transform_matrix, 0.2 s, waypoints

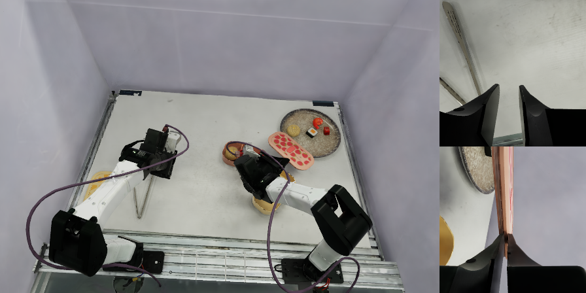R 347 -208 149, 80 -55 -23, 16 -17 97, 5. L 291 224 121, 48 -13 -87, -26 -96 0, 25. Camera -123 32 950, 54 0 -84, 5 -100 3
right matrix: 0.572 0.164 0.804 0.347 0.819 -0.168 -0.549 -0.208 0.045 0.972 -0.230 0.149; gripper: 0.005
left matrix: 0.836 -0.263 0.482 0.291 -0.226 -0.965 -0.133 0.224 0.500 0.003 -0.866 0.121; gripper: 0.025

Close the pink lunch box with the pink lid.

right matrix: 0.221 0.258 0.940 0.363 0.972 -0.136 -0.192 -0.108 0.079 0.957 -0.281 0.139; gripper: 0.000
left matrix: 0.831 -0.262 0.490 0.292 -0.225 -0.965 -0.134 0.224 0.508 0.001 -0.861 0.122; gripper: 0.026
